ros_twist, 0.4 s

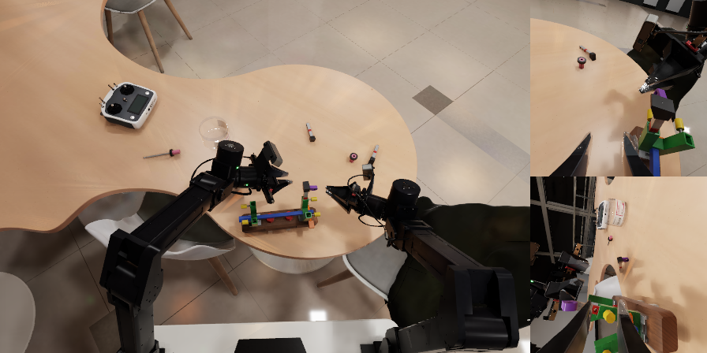R 395 -180 137, 51 83 -24, -1 -28 -96, 22. L 431 -58 152, 16 -90 -40, -94 -27 22, 27. Camera 48 6 877, 48 -1 -88, -3 -100 -1

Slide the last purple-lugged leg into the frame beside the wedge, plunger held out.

right_twist: {linear: {x: -0.005, y: -0.031, z: 0.032}, angular: {x: -1.33, y: -0.61, z: 0.25}}
right_gripper: {position: 0.023}
left_twist: {linear: {x: 0.084, y: 0.167, z: -0.072}, angular: {x: 1.12, y: 0.24, z: 0.48}}
left_gripper: {position: 0.028}
